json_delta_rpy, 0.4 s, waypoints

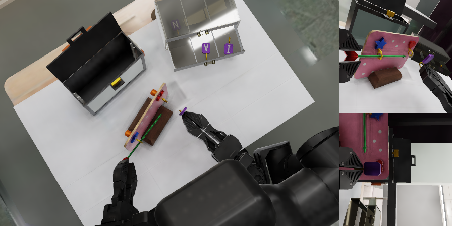R 279 -122 103, 95 30 3, 30 -96 0, 3. L 251 94 115, 73 -51 -45, -62 -23 -75, 18. Camera 145 22 1338, 14 -9 -99, -54 -84 0

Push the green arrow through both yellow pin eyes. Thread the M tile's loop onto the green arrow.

{"right": {"position": {"x": 0.1, "y": -0.1, "z": 0.0}, "grip": 0.00}, "left": {"position": {"x": 7.9, "y": -11.5, "z": 0.1}, "rotation": {"roll": -0.2, "pitch": -0.1, "yaw": -2.0}, "grip": 0.00}}
